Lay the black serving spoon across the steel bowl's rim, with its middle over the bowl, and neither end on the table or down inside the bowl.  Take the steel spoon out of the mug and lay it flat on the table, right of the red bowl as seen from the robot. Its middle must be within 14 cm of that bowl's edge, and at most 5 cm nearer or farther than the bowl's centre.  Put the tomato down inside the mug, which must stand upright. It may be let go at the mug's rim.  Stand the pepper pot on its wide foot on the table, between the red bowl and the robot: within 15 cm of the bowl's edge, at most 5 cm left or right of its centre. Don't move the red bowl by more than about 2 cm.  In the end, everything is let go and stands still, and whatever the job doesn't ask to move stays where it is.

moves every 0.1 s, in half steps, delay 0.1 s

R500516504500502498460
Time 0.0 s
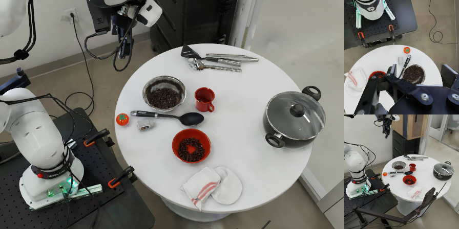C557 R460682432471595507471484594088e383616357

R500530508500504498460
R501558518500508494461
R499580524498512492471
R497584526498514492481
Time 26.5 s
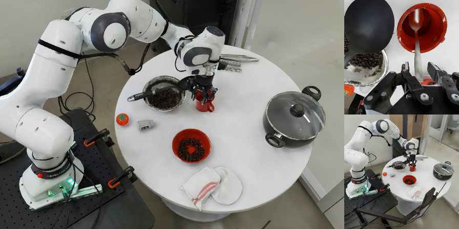C557 R530792460488597479587500450040e448662432

R498500500500500500461
R498500500500500500472
R498500500500500500482
R498500500500500500485
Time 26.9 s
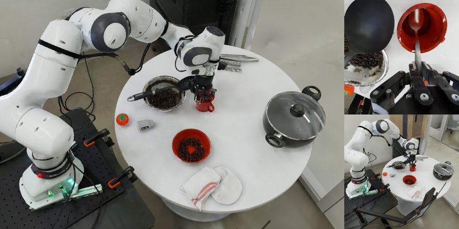C557 R530792460488597479587500450015e448661432

R498500500500500500485
R498500500500500500485
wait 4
R496488496
R496478494
R491448486
R487420479
R482392471
R476376463
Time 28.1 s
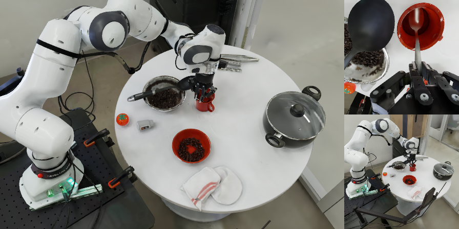C557 R531786460488597479586500449015e447657430

R476384457500492500490
R477398451502484498490
R485430445506470498490
R492456438510458495490
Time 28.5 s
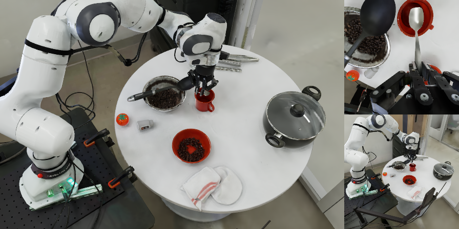C557 R530771456489597480588500453015e443647426

R502476438512448495490
R508486437514444493490
R511490439516442495490
R515490441518442495490
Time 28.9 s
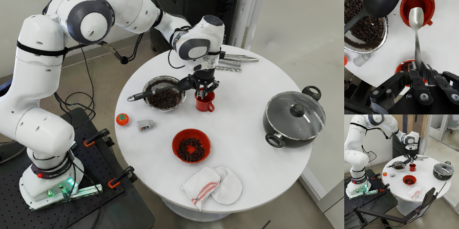C557 R531770448495599484597501476015e442641421

R515488443518440497490
R515488445520440497490
R513488447520440499490
R513488449520442499490
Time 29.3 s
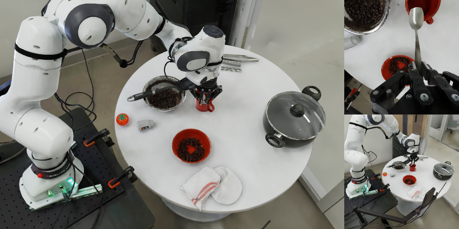C557 R534770441499600491600501504015e443637414

R513490451520442501490
R513490453520442501490
R513494455520442503490
R513494455520444503490
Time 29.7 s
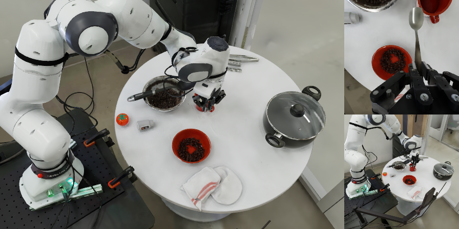C557 R537770434498600497596502528015e447635408

R516496457520444505490
R516498457520444505490
R516500457520444507490
R516500457519444509490
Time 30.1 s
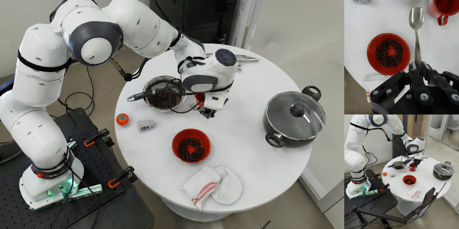C557 R539771427495600504584502554015e451635402

R518500459517444511490
R522502461517442511490
R524508463515442513490
R528516460513444513490
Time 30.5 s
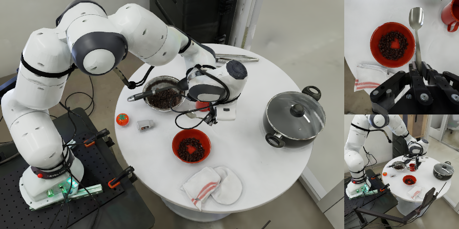C557 R540771420488599509566501575015e455635396

R530522458511444513490
R532526456509444514490
R531528454507442514490
R533528452505442516490
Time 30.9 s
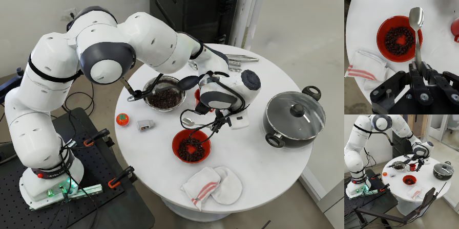C557 R543773414477597511541500591015e461640393

R533528452503440516490
R533530450503440516490
R533532450501442516490
R533534450501442516490
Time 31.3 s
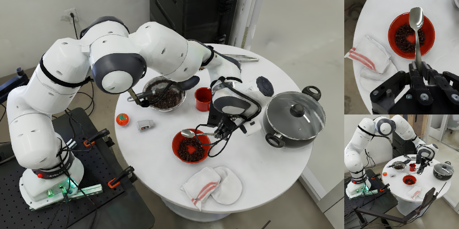C557 R545775408468595506518500598015e466645391

R533536450499442516490
R533538450497442516490
R533542450497442516490
R533546452495442514490
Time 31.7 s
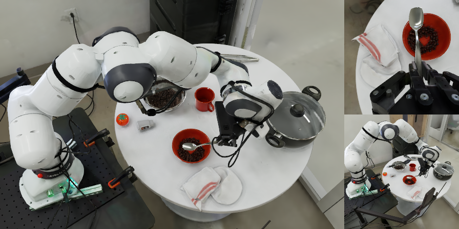C557 R547779402460592497491500600015e472654391

R535562448497450512490
R537578446497460510490
R532564456496472508490
R526574472496482506490
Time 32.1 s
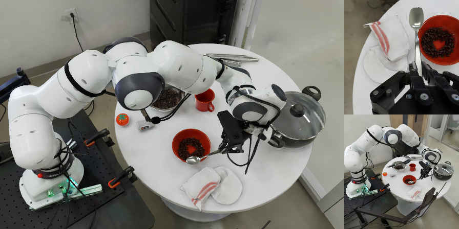C557 R550786396457589486469500595015e477663392

R522582491498488502490
R520582501498492502490
R515582513498492500490
R515574519498494498490
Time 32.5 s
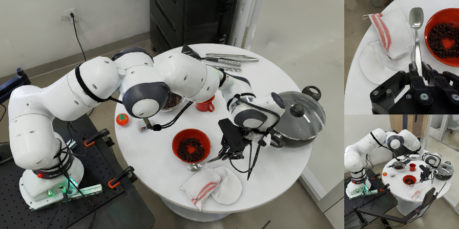C557 R550797396455588484465499594015e480672392

R515566521
R517554521
R517546517498498496490
R517536513496498494490
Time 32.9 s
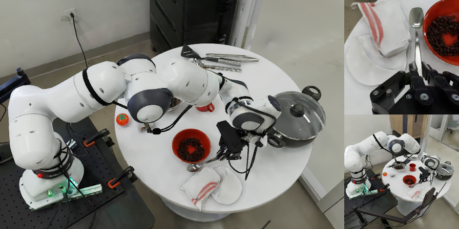C557 R550806400454588484463497593015e481679393

R517532511496500494490
R515530509496500494490
R515528509496500494490
R513530509496500494490
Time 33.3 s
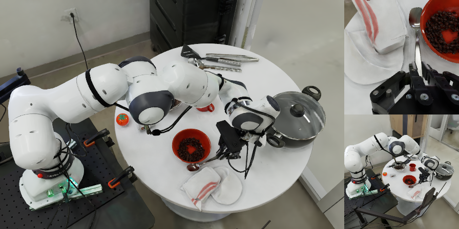C557 R550808402454588484463497593015e482682394

R513530509496500494490
R512528507496500494490
R514524503496500496490
R514518501496500496490
